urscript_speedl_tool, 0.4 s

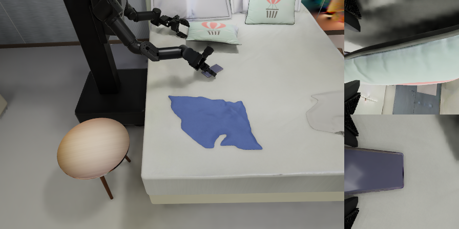R 236 1114 1349, 52 76 39, 60 0 -80, 82. L 95 1043 1801, 84 21 -50, 23 -97 -2, 80. Camera 1110, -3 76 65, 100 5 0

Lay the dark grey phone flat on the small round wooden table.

speedl(in_tool([0.004, -0.001, -0.001, 0.00, 0.00, 0.00]), a=5) # right
rq_move(145) # right
speedl(in_tool([0.003, -0.007, -0.155, 0.00, 0.01, -0.01]), a=5) # left
rq_move(0) # left
